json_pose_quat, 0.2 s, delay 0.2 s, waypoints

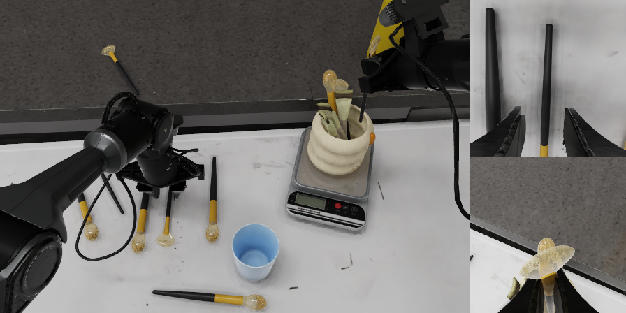R 483 -224 278, 71 36 -61, 46 -89 1, 8. L 431 101 36, 10 -1 -100, -3 -100 0, 29. Camera 8 -8 717, 59 -2 -81, -4 -100 0
{"right": {"position": [0.483, -0.224, 0.278], "rotation": [0.098, -0.872, -0.214, -0.430], "gripper": 0.008}, "left": {"position": [0.431, 0.101, 0.036], "rotation": [0.003, 0.999, -0.017, 0.048], "gripper": 0.029}}

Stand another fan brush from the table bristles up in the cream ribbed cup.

{"right": {"position": [0.483, -0.219, 0.222], "rotation": [0.109, -0.867, -0.214, -0.437], "gripper": 0.004}, "left": {"position": [0.436, 0.100, 0.013], "rotation": [-0.002, 0.999, -0.015, 0.048], "gripper": 0.031}}
